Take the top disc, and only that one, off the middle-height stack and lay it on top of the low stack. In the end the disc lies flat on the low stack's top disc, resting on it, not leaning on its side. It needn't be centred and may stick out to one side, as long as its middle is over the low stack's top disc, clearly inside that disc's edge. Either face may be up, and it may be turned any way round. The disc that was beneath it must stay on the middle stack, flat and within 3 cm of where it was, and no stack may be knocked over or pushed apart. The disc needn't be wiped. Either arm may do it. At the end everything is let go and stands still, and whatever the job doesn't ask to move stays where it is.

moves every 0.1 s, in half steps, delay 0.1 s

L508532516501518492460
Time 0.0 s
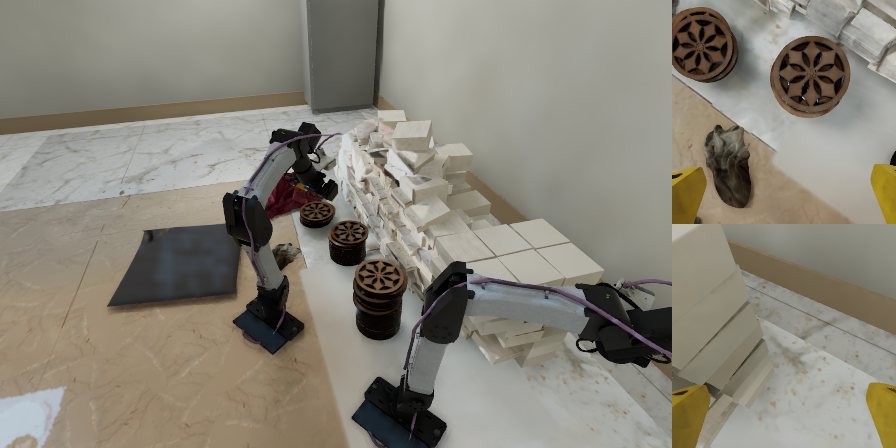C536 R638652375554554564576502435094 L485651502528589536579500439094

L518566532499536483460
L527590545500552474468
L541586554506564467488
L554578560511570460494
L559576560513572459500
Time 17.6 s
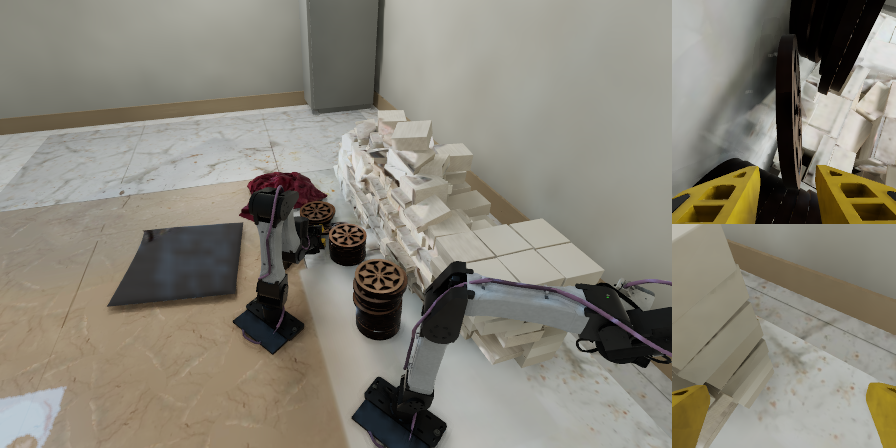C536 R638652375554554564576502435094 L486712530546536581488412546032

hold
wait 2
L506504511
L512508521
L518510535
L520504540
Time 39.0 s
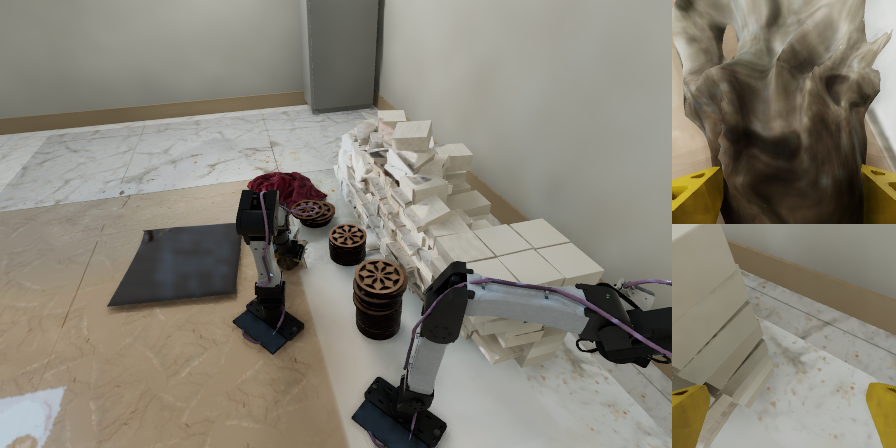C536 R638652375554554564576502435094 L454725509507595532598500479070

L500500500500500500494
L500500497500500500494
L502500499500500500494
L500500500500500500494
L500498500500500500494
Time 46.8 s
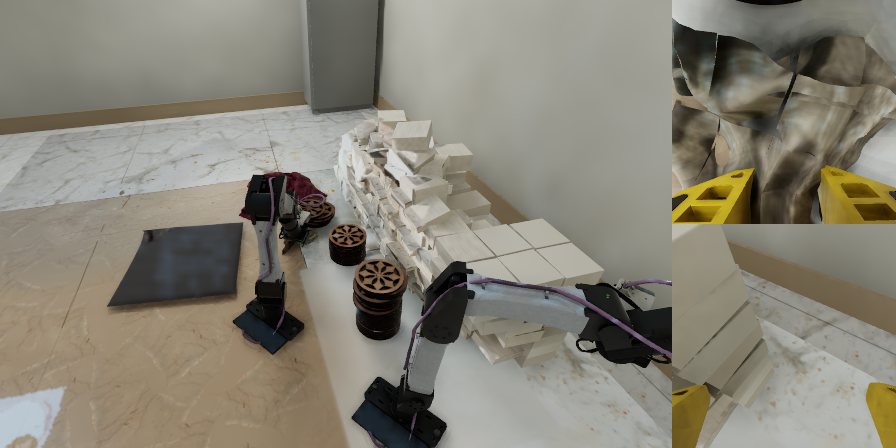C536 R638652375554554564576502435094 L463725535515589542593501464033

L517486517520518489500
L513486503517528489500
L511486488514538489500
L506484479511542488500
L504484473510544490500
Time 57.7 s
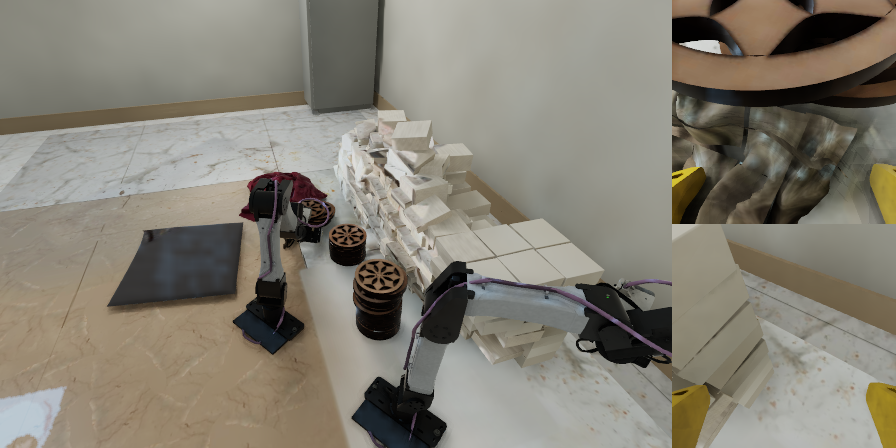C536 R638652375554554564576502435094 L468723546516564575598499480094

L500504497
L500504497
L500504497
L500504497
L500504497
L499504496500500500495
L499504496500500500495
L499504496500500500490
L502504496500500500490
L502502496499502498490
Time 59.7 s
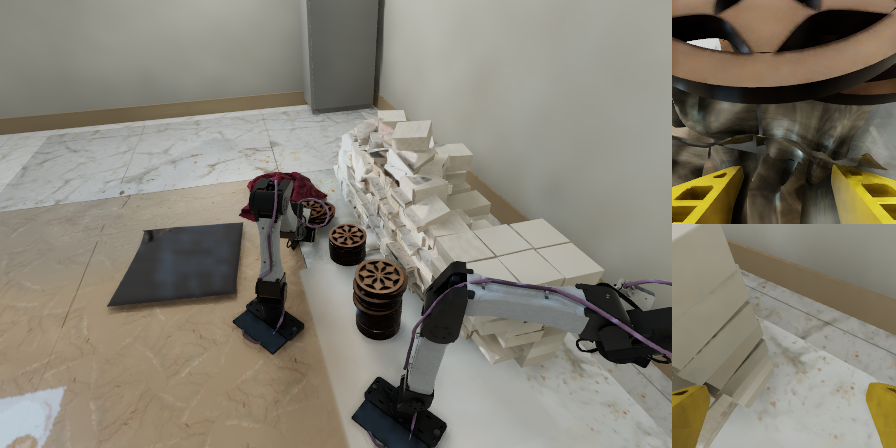C536 R638652375554554564576502435094 L468723546516564575598500480048

L500502497498500501490
L499502498498500501490
L499502498498500501490
L499502498498500501490
L499502498498500501490
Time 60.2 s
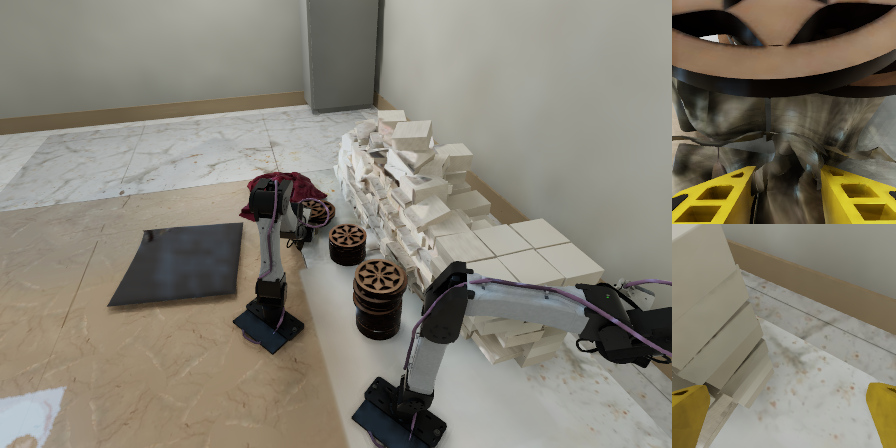C536 R638652375554554564576502435094 L468723546516564575598500480031

L499502498498500501490
L499502498498500501490
L499502498500500500490
L499502498500500500491
L499502498500500500492
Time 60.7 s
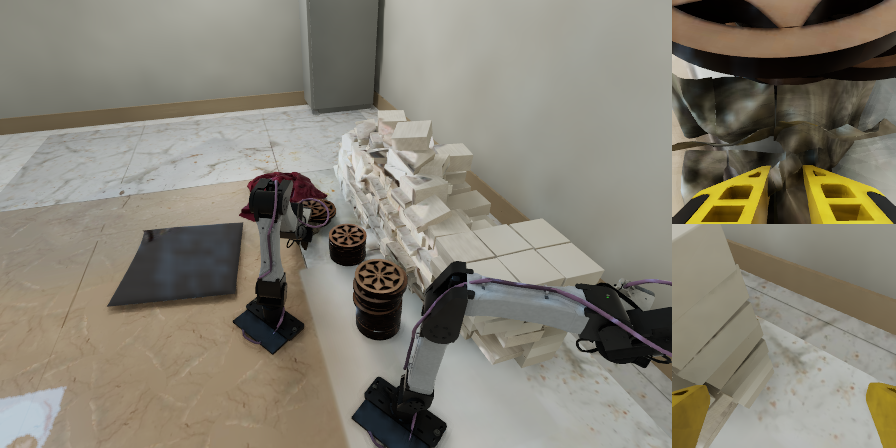C536 R638652375554554564576502435094 L468724546516564575598499480016

L499502498500500500492
L499502498500500500495
L499502498500500500495
L498496491500500500505
L497492484
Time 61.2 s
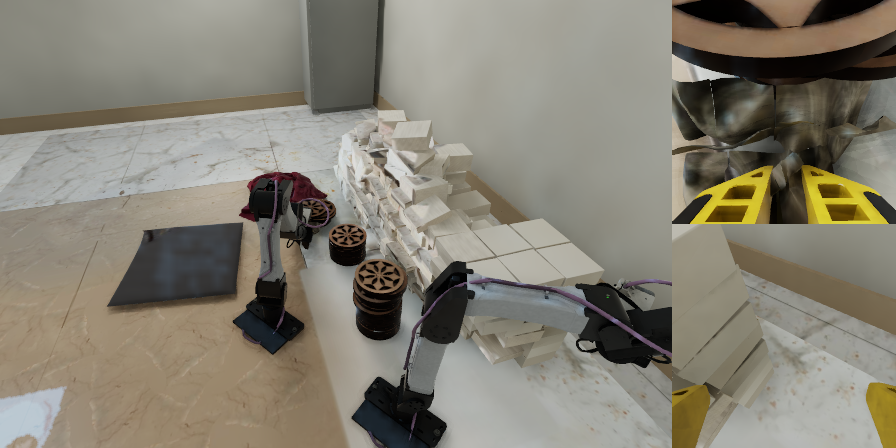C536 R638652375554554564576502435094 L468724546516564575598499480014

L494484467491504502500
L489478452484508505500
L485476437475512507500
L480474431475516510500
L482476455485512507500
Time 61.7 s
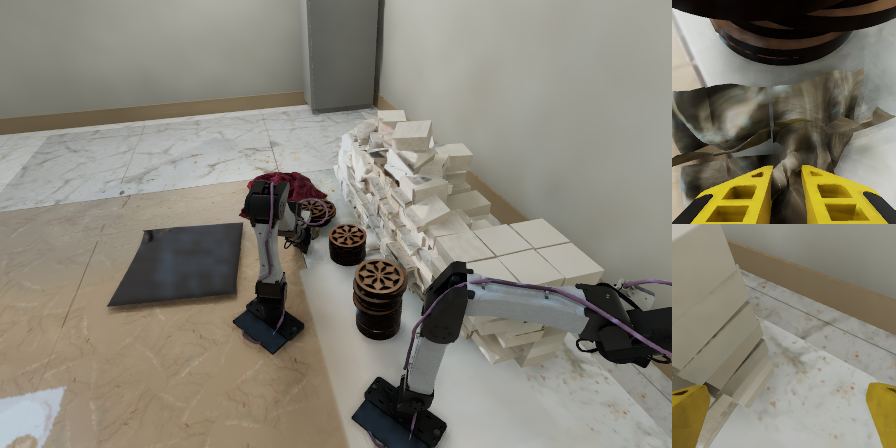C536 R638652375554554564576502435094 L467722537518572566597498475014

L490482478494508505500
L496486498
L496480511507502502500
L495476517511500501500
L494474518511500501500
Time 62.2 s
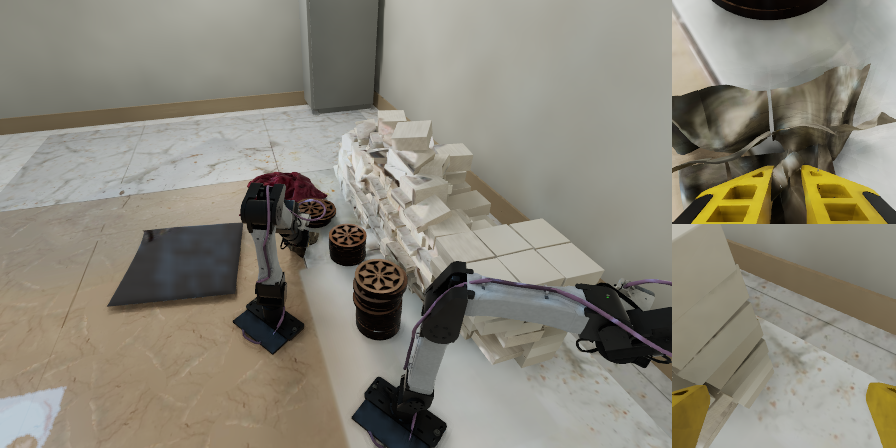C536 R638652375554554564576502435094 L466723530519579558596498471014

L497474518511500501500
L497476518510500500500
L498480517510500500500
L499484514507498499500
L501486514507500499500
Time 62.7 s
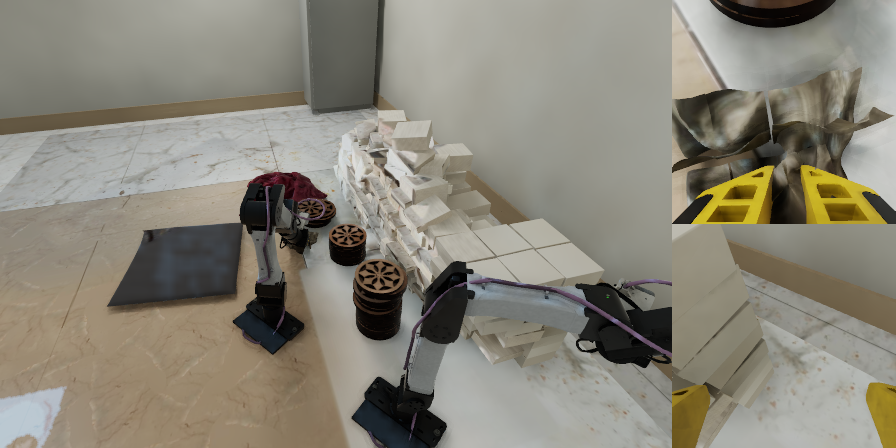C536 R638652375554554564576502435094 L465721531519578560596499471014

L501488514507500499500
L500488513507500499500
L500490510
L501494507
L499496506
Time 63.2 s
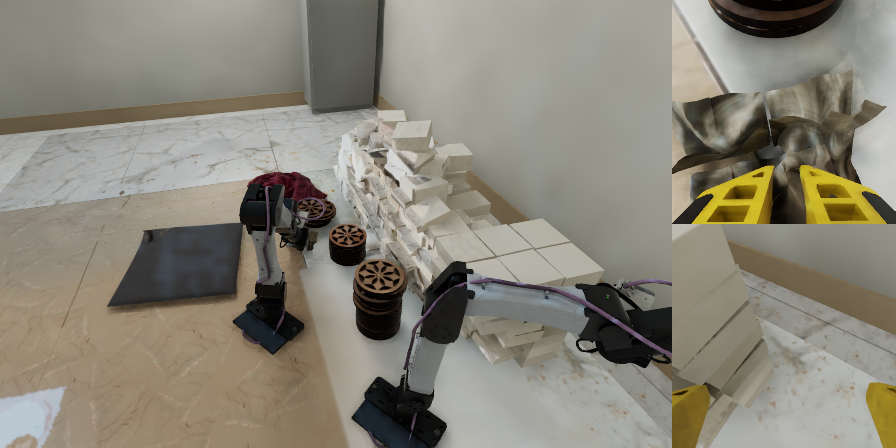C536 R638652375554554564576502435094 L465720532519576562596499471013

L500498503
hold
hold
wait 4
L483500475496514501500
L465500451493528503500
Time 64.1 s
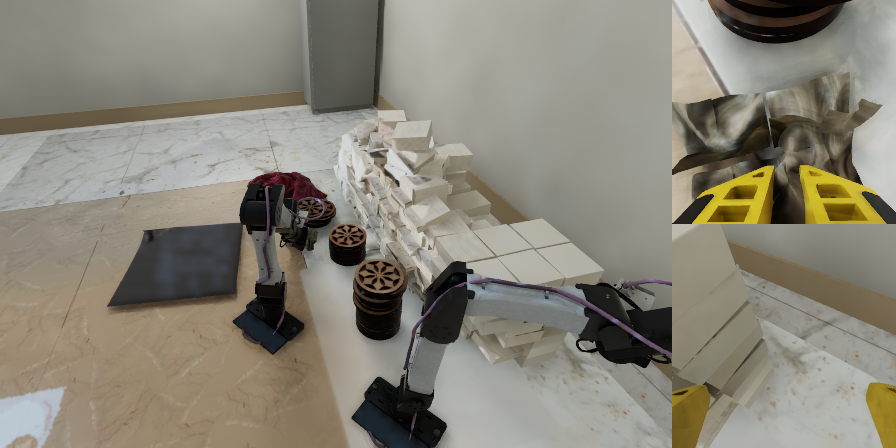C536 R638652375554554564576502435094 L465720532520576563595500470013

L452506428489542506500
L457520406482552507500
L468540387477560506500
L476548378473564504500
L491544391476556502500
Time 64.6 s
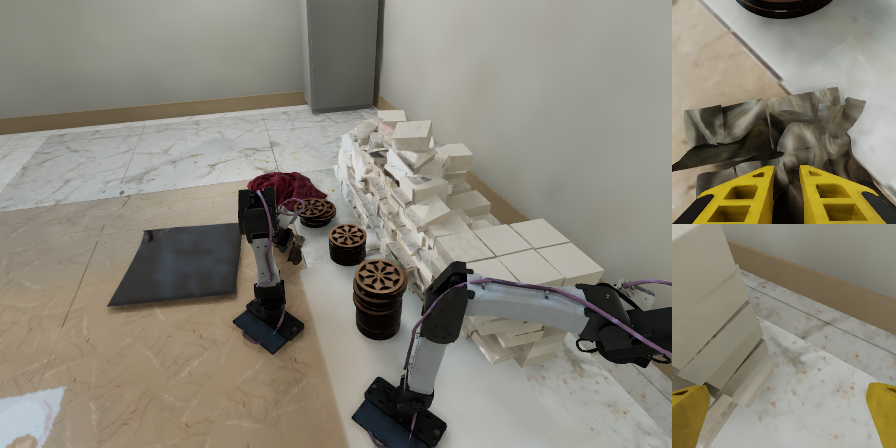C536 R638652375554554564576502435094 L451717525527577558588505453013

L505538408477548498500
L520530435483536495500
L522528454487524493500
L522522467488516492500
L520522471488510492500
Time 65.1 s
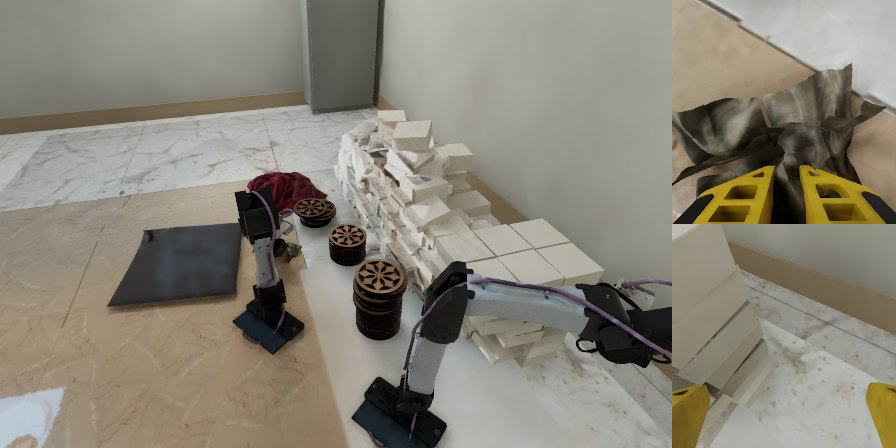C536 R638652375554554564576502435094 L448720515534581548576505436013

L519520472485506491500
L517518473485504491500
L517518473485502491500
L518518475487502490500
L515516477488502492500
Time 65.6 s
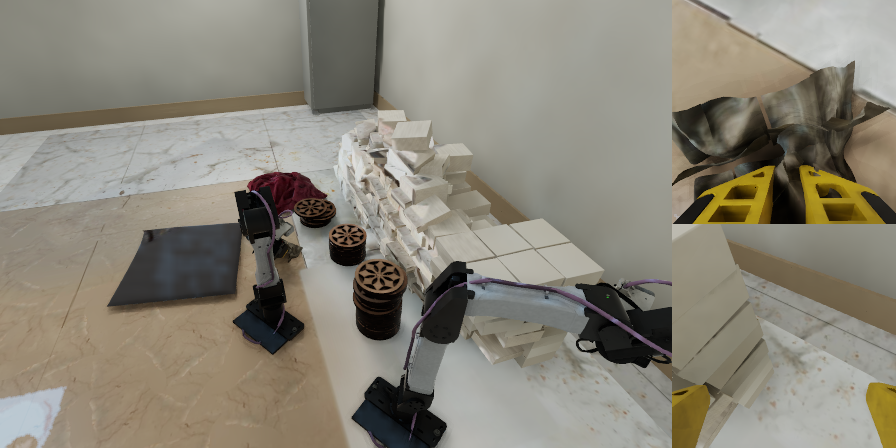C536 R638652375554554564576502435094 L448721514536581546575504434013

L512512483492502493500
L510508487495500497500
L505506491496500498505
L504506492
L502506493
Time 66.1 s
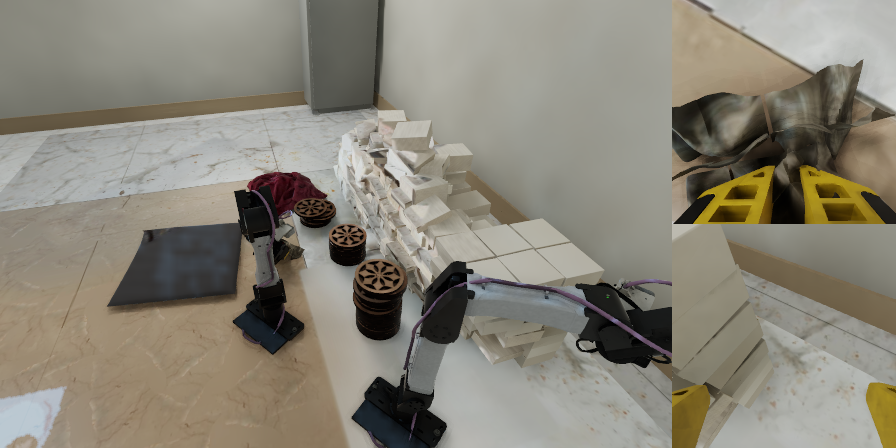C536 R638652375554554564576502435094 L450722512539582543574500433012

L503504495
L502504496
hold
hold
hold
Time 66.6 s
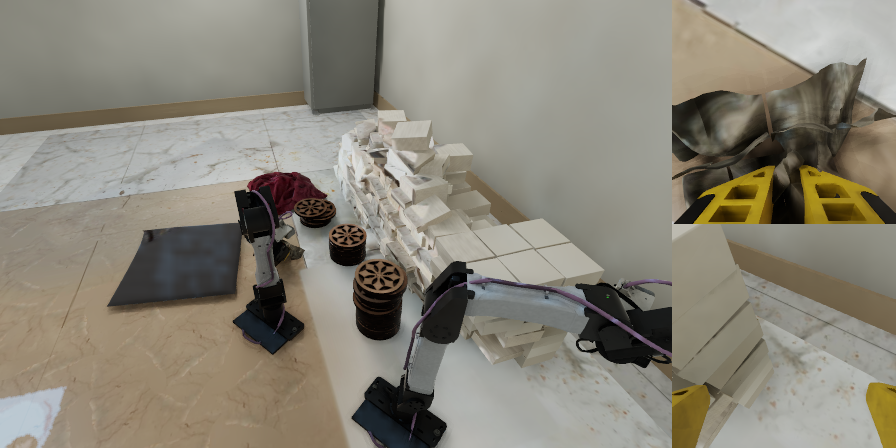C536 R638652375554554564576502435094 L450723512539582542574499433012

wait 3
L498500501500500500536
L498500501501500502536
L497498503501500502521
L497498503
L497496505
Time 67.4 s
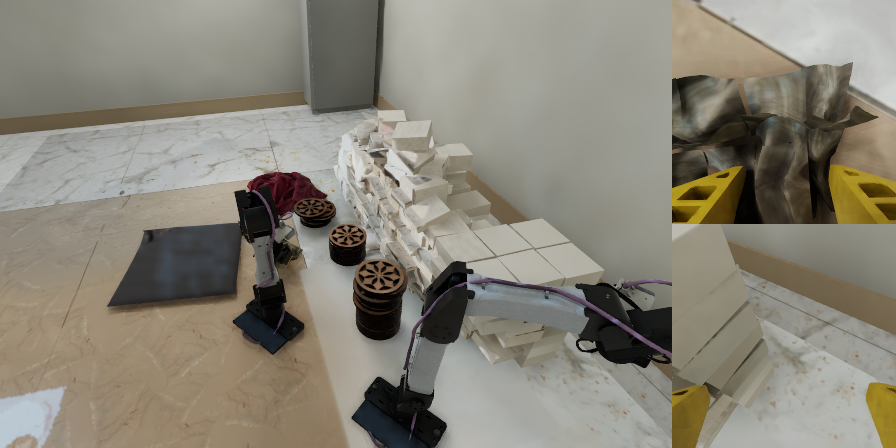C536 R638652375554554564576502435094 L450723511539582542574498433047

L497496505
L492486499
L487474493
L478450482501500502507
L468428477504500502507
L468400477504502502520
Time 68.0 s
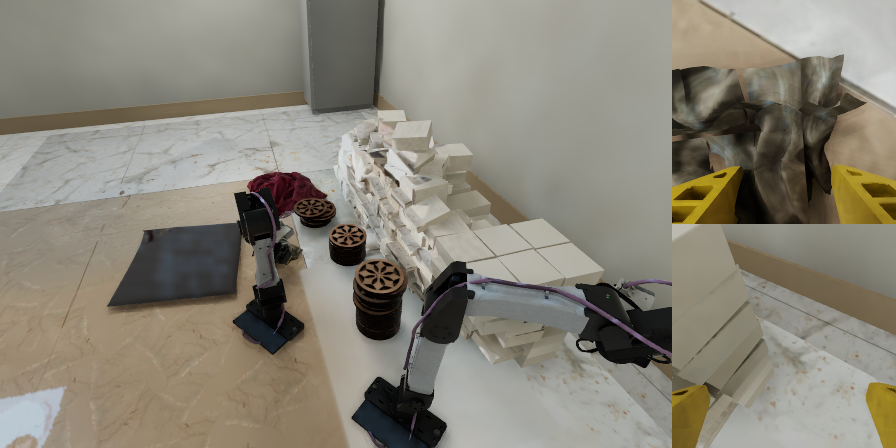C536 R638652375554554564576502435094 L449720509538583541575498434052

L476382473502506499517
L491368476499508496533
L503360475497508493525
L514382476495506491513
L517404473492504491500
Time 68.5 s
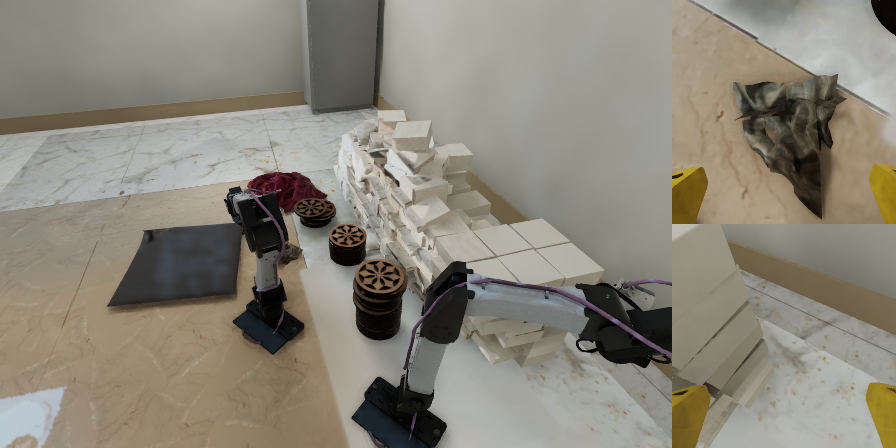C536 R638652375554554564576502435094 L442697508535582545575504434093

L517446476492504491500
L515472480494504492500
L510486487498502494500
L508486494
L504484499505502496500
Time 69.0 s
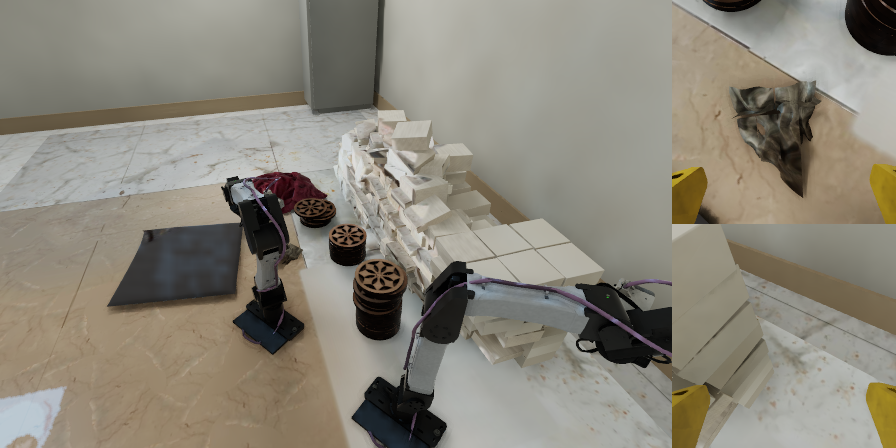C536 R638652375554554564576502435094 L443689505537583541575499434093

L504484502505502496500
L503484503506502498500
L503486503506502498500
L500490503
L500494503
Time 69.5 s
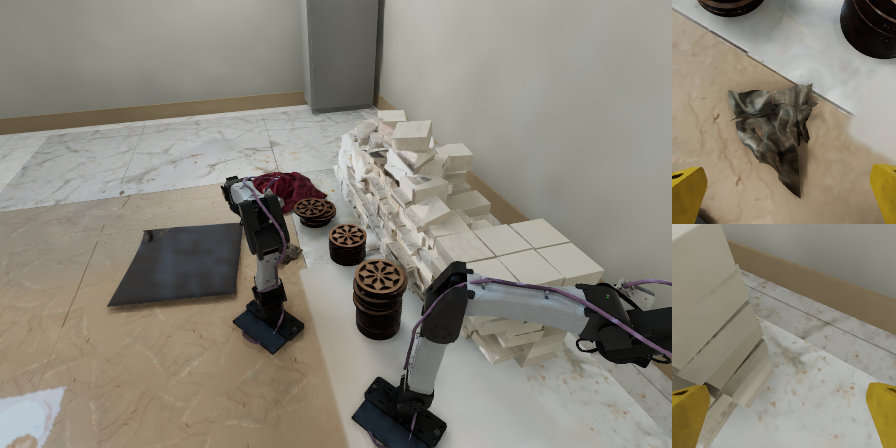C536 R638652375554554564576502435094 L444688505539582541574499433093

hold
hold
hold
hold
hold
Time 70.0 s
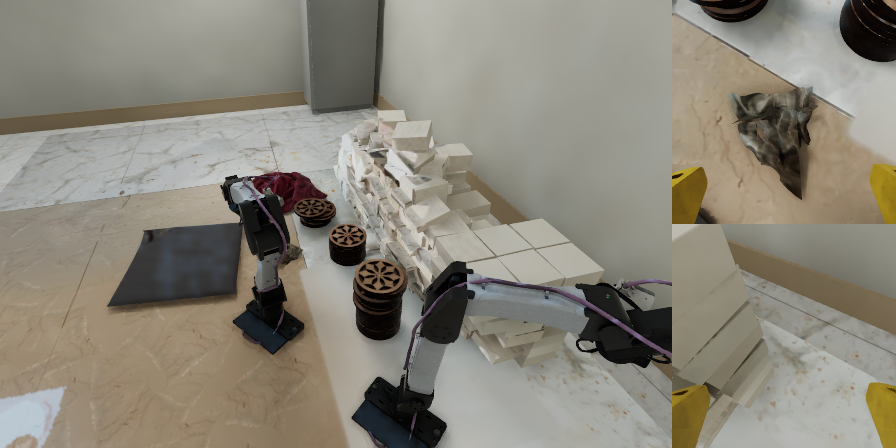C536 R638652375554554564576502435094 L444687505539582542574499433093

hold
hold
hold
hold
hold
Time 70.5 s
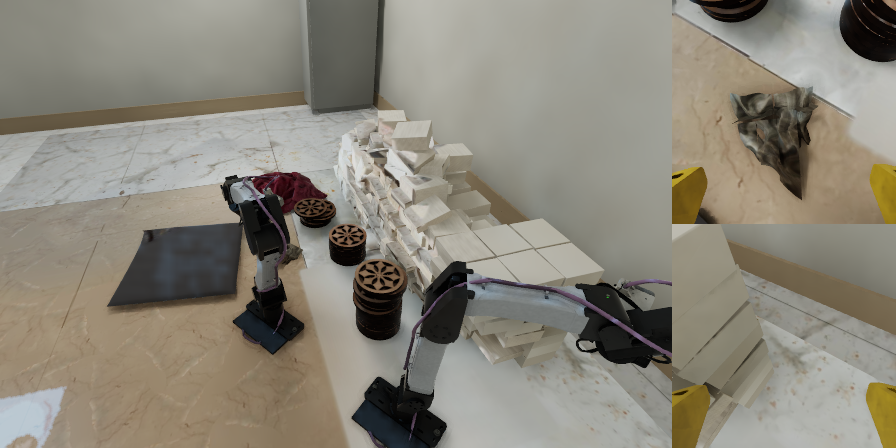C536 R638652375554554564576502435094 L444687505539582542574499433093

hold
hold
hold
hold
hold
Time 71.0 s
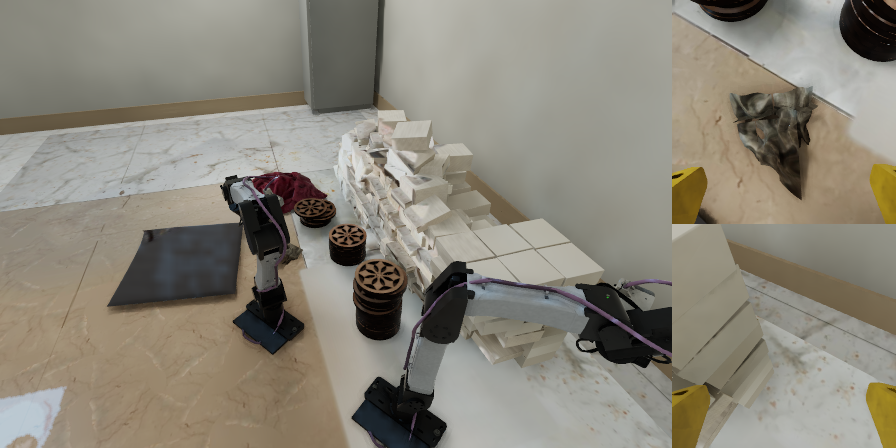C536 R638652375554554564576502435094 L444687505539582542574499433093

done
